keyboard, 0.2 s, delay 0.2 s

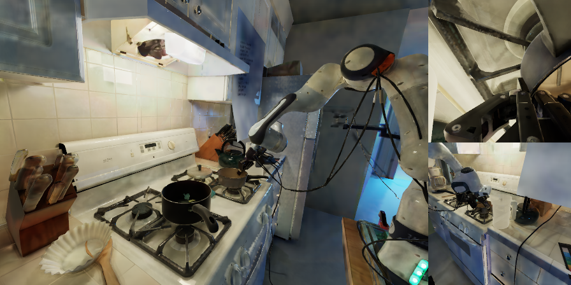R 167 353 916, -42 89 19, -69 -18 -70, 5. Camera 413, 1 20 98, 100 -6 0

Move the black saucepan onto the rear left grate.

> d2 r3 s1 z38
